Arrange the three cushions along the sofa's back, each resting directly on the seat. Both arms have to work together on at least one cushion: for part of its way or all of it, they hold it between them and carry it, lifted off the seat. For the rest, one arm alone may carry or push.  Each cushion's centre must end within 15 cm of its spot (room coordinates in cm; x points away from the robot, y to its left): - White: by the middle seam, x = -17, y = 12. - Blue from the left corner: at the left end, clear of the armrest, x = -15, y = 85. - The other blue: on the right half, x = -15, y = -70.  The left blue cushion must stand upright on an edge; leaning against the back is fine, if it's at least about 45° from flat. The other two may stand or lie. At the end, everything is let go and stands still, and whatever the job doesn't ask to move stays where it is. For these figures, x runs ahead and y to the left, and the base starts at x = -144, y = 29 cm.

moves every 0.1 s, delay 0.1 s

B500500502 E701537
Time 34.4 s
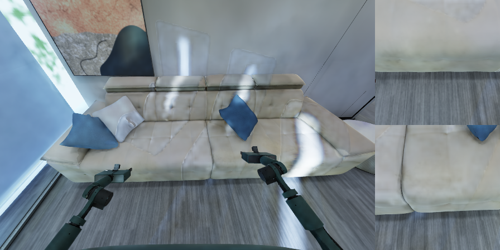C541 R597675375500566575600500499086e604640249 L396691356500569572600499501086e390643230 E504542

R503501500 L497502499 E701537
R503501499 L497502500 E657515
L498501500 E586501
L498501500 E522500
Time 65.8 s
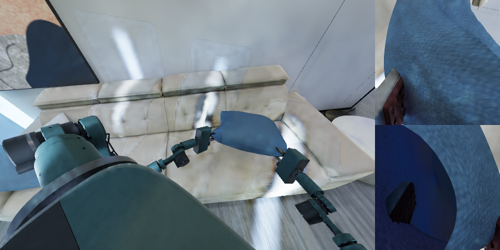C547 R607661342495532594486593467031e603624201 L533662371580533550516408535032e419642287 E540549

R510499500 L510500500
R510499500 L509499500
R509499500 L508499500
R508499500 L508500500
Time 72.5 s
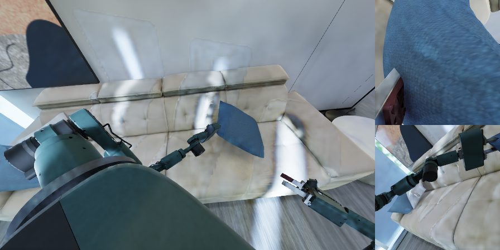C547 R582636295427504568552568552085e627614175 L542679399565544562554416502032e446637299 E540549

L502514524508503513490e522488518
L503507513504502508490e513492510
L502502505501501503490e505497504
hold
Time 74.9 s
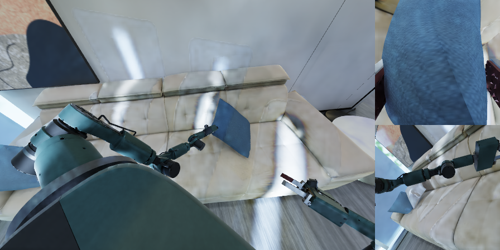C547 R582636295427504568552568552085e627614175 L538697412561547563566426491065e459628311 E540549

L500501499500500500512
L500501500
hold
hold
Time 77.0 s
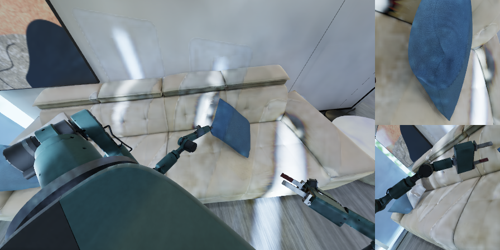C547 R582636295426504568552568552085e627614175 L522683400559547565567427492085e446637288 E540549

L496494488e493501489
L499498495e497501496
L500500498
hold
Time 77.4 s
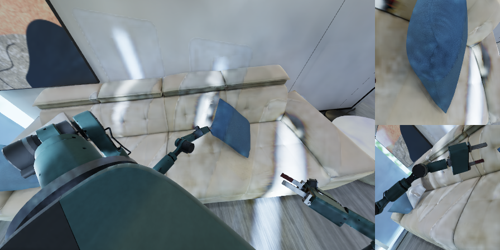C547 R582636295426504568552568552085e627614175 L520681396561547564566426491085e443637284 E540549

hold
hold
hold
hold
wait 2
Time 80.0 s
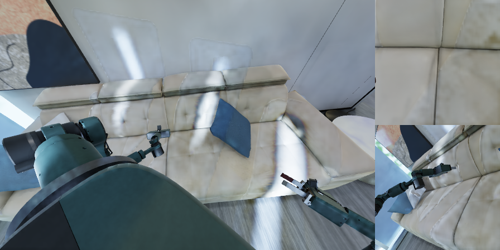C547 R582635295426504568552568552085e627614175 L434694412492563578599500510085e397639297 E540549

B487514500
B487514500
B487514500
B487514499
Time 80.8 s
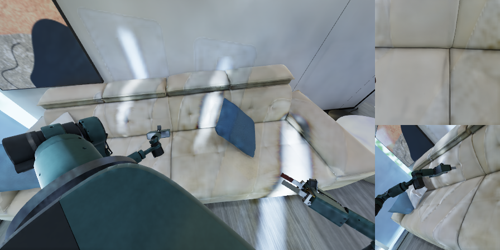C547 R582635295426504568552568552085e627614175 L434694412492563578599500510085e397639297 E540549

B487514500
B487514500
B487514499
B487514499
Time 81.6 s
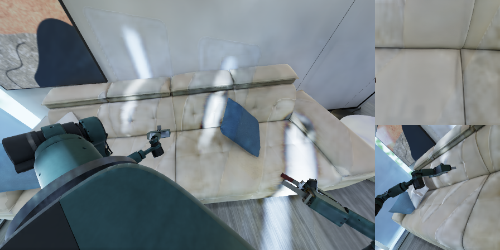C547 R582635295426504568552568552085e627614175 L434694412492563578599500510085e397639297 E540549

B487514499
B487514499
B487514500
B487514500
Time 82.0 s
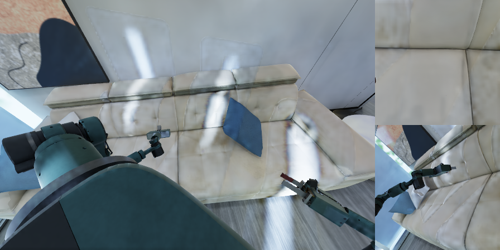C547 R582635295426504568552568552085e627614175 L434694412492563578599500510085e397639297 E540549

B487514500
B487514500
B487514500
B487514499
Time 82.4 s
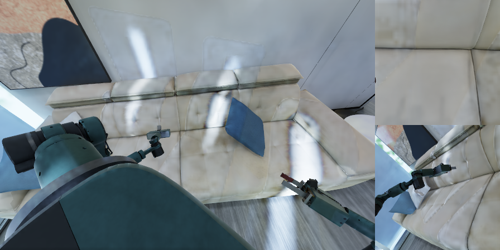C547 R582635295426504568552568552085e627614175 L434694412492563578599500510085e397639297 E540549

B487514499
B487514500
B487514500
B487514499
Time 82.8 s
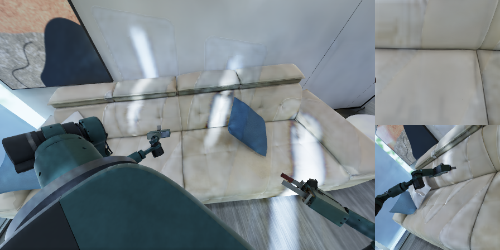C547 R582635295426504568552568552085e627614175 L434694412492563578599500510085e397639297 E540549

B487514499
B487514499
B487514500
B487514500
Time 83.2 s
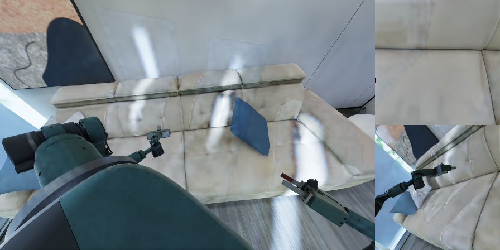C547 R582635295426504568552568552085e627614175 L434694412492563578599500510085e397639297 E540549

B487514499
B487514499
B487514500
B487514500
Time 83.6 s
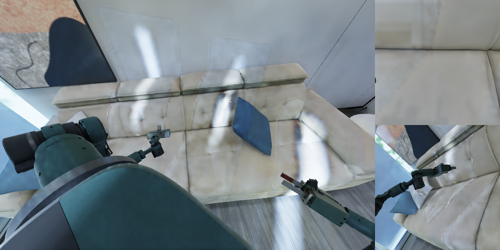C547 R582635295426504568552568552085e627614175 L434694412492563578599500510085e397639297 E540549

B487514499
B487514499
B487514499
B487514500
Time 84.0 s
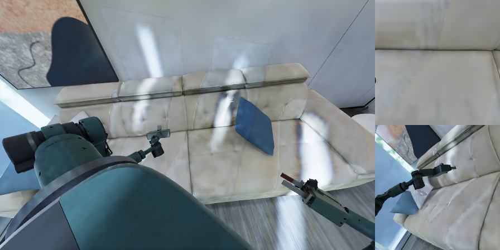C547 R582635295426504568552568552085e627614175 L434694412492563578599500510085e397639297 E540549

B487514500
B487514499
B487514499
B487514500
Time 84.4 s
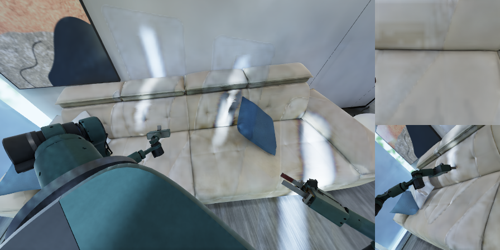C547 R582635295426504568552568552085e627614175 L434694412492563578599500510085e397639297 E540549

B487514500
B487514499
B487514499
B487514499
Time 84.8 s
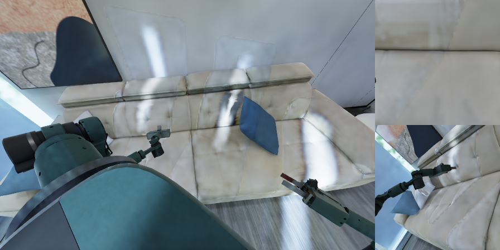C547 R582635295426504568552568552085e627614175 L434694412492563578599500510085e397639297 E540549

B487514500
B487514500
B487514500
B488514500
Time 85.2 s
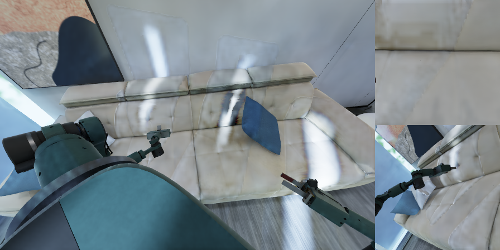C547 R582635295426504568552568552085e627614175 L434694412492563578599500510085e397639297 E540549

B488514499
B488514499
B487514499
B487514500
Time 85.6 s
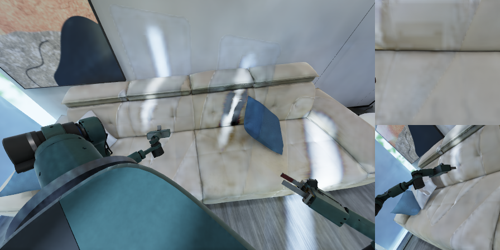C547 R582635295426504568552568552085e627614175 L434694412492563578599500510085e397639297 E540549

B487514500
B487514500
B487514499
B487514499
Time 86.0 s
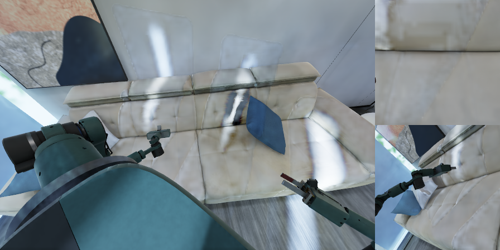C547 R582635295426504568552568552085e627614175 L434694412492563578599500510085e397639297 E540549

B487514499
B487514500
B487514500
B487514499
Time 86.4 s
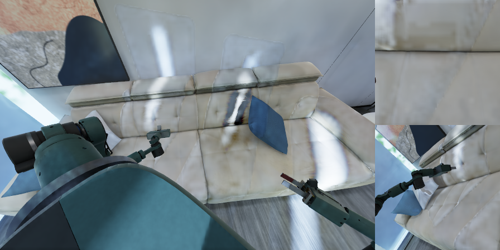C547 R582635295426504568552568552085e627614175 L434694412492563578599500510085e397639297 E540549

B487514499
B487514500
B487514500
B487514500
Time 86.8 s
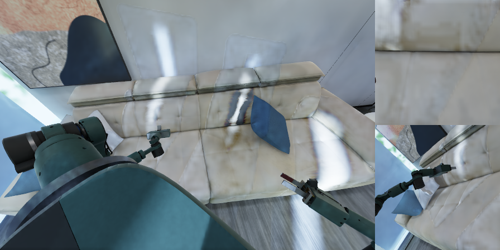C547 R582635295426504568552568552085e627614175 L434694412492563578599500510085e397639297 E540549

B487514499
B488514499
B488514499
B488515499
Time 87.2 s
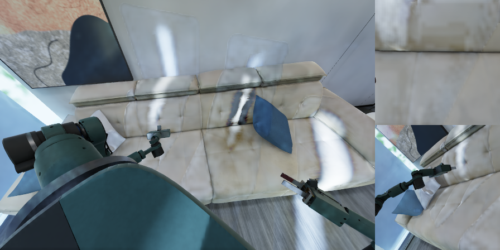C547 R582635295426504568552568552085e627614175 L434694412492563578599500510085e397639297 E540549

B487515500
B487515500
B487514500
B487514499
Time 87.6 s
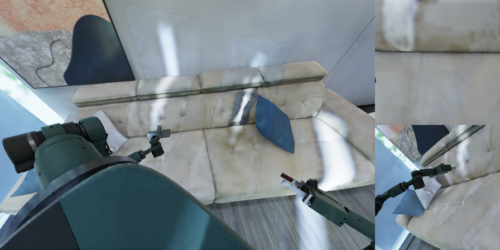C547 R582635295426504568552568552085e627614175 L434694412492563578599500510085e397639297 E540549

B487514499
B487514500
B487514500
B487514499
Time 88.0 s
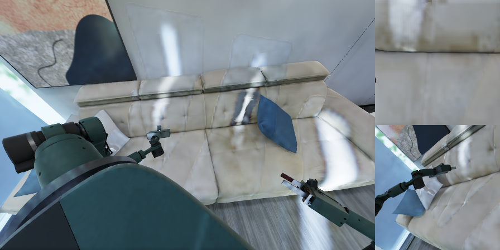C547 R582635295426504568552568552085e627614175 L434694412492563578599500510085e397639297 E540549

B487514499
B487514499
B488514499
B488514500
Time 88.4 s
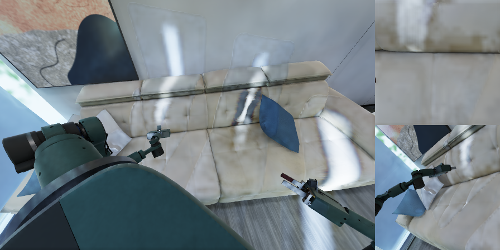C547 R582635295426504568552568552085e627614175 L434694412492563578599500510085e397639297 E540549

B488514500
B487515500
B487515499
B487515499
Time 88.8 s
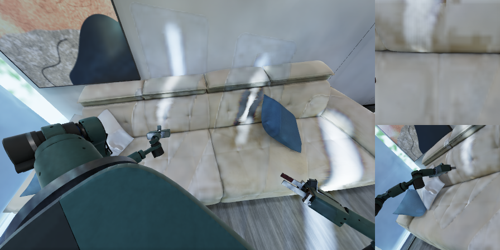C547 R582635295426504568552568552085e627614175 L434694412492563578599500510085e397639297 E540549

B487514499
B487514500
B487514500
B487514500
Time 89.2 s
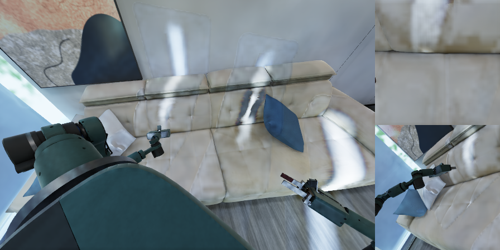C547 R582635295426504568552568552085e627614175 L434694412492563578599500510085e397639297 E540549

B487514499
B487514499
B487514500
B487514500
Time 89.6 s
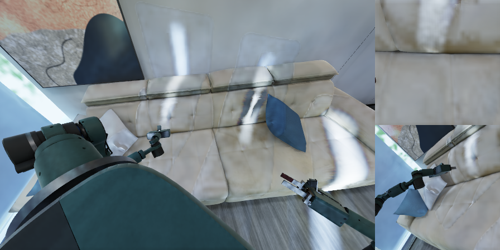C547 R582635295426504568552568552085e627614175 L434694412492563578599500510085e397639297 E540549

B488514499
B488514499
B488515500
B487515500
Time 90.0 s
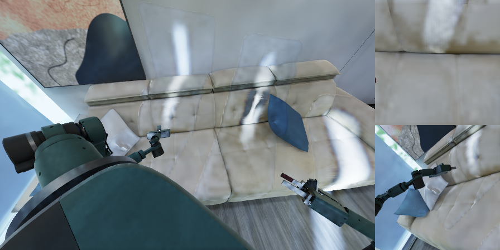C547 R582635295426504568552568552085e627614175 L434694412492563578599500510085e397639297 E540549

B487515499
B487514499
B487514499
B487514500
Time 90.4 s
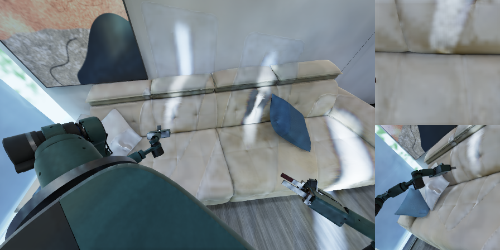C547 R582635295426504568552568552085e627614175 L434694412492563578599500510085e397639297 E540549

B487514500
B487514499
B487514499
B488514500
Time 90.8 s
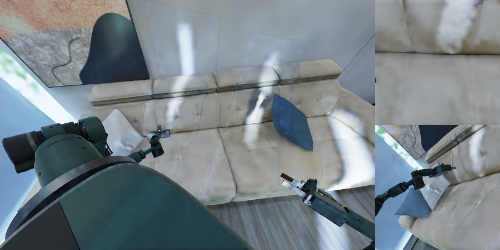C547 R582635295426504568552568552085e627614175 L434694412492563578599500510085e397639297 E540549

B488514500
B488515500
B487515500
B487515499
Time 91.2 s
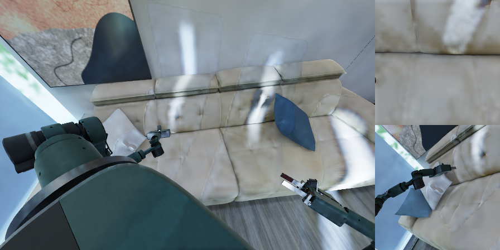C547 R582635295426504568552568552085e627614175 L434694412492563578599500510085e397639297 E540549

B487514499
B487514499
B487514499
B487514499
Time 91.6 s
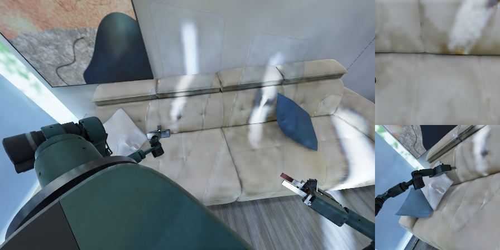C547 R582635295426504568552568552085e627614175 L434694412492563578599500510085e397639297 E540549

B487514500
B487514500
B488514500
B488514499
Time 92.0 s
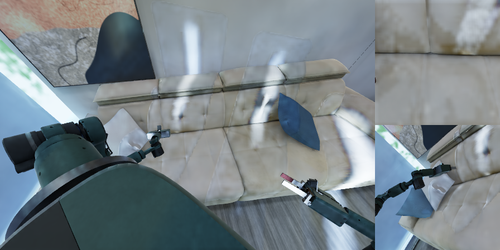C547 R582635295426504568552568552085e627614175 L434694412492563578599500510085e397639297 E540549

B488515499
B487515500
B487515500
B487514499
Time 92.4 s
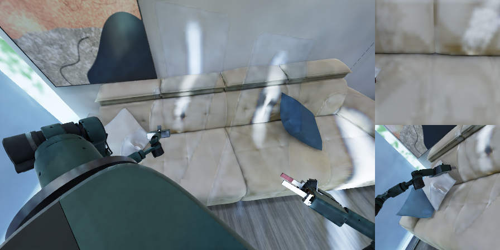C547 R582635295426504568552568552085e627614175 L434694412492563578599500510085e397639297 E540549

B487514499
B487514499
B487514500
B487514500
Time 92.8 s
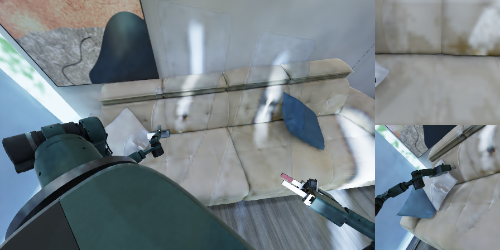C547 R582635295426504568552568552085e627614175 L434694412492563578599500510085e397639297 E540549

B487514500
B488514499
B488514499
B488515500
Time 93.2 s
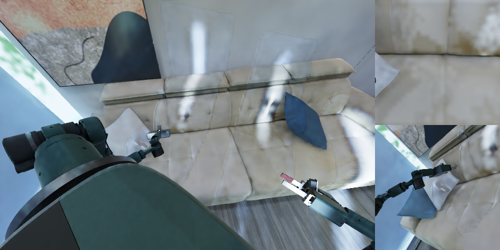C547 R582635295426504568552568552085e627614175 L434694412492563578599500510085e397639297 E540549

B487515500
B487515499
B487514499
B487514500
